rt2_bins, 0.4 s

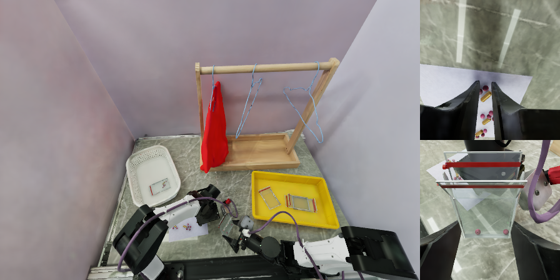R 135 10 109, 60 78 -19, 79 -61 1, 66. L 202 118 18, 4 -20 -98, -98 -21 1, 15. Camera -53 73 893, 66 -1 -75, -5 -100 -3

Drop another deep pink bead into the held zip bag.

0 128 128 128 128 128 128 96 126 127 163 120 128 146 255
